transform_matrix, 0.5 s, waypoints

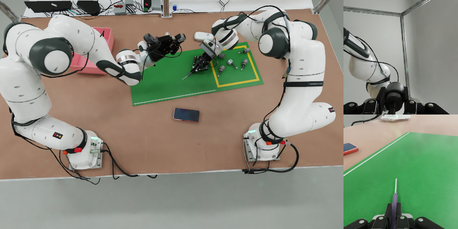R 459 -156 18, -53 73 -44, 81 58 -2, 10. L 422 -46 366, 12 -83 54, -9 53 84, 30. Camera -174 26 1018, 31 -2 -95, -4 -100 1
right matrix: -0.239 0.815 -0.528 0.459 0.366 0.580 0.728 -0.156 0.899 -0.020 -0.437 0.018; gripper: 0.010
left matrix: 0.988 -0.087 0.125 0.422 0.152 0.534 -0.832 -0.046 0.005 0.841 0.541 0.366; gripper: 0.030

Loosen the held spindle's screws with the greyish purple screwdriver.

right matrix: -0.251 0.806 -0.536 0.468 0.351 0.592 0.726 -0.162 0.902 -0.006 -0.432 0.019; gripper: 0.000
left matrix: 0.987 -0.087 0.137 0.424 0.162 0.537 -0.828 -0.046 -0.002 0.839 0.544 0.365; gripper: 0.000
